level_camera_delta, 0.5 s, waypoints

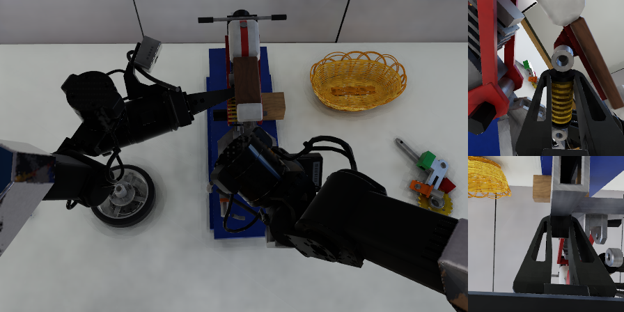R 57 547 278, -4 66 75, -100 0 -5, 16. L -7 492 344, 95 -3 32, 14 -85 -51, 21. Camera 684, 0 89 45, 100 0 0

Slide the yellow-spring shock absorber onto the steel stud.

R500500500500500500484 L510499500500500500479
